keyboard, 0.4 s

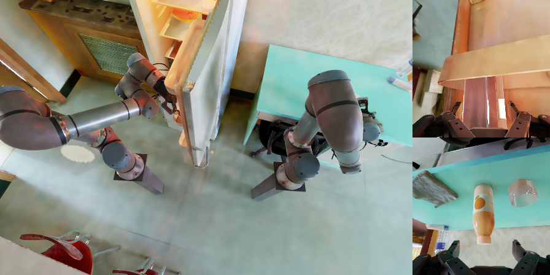R 821 926 591, 39 50 77, -89 0 46, 88. L -68 763 466, 75 35 -57, 60 0 80, 79. Camera 1130, 1 92 40, 100 -1 0

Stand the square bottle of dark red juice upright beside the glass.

R> a68 r14 w23 k4 q9 x29 L> f1 x50
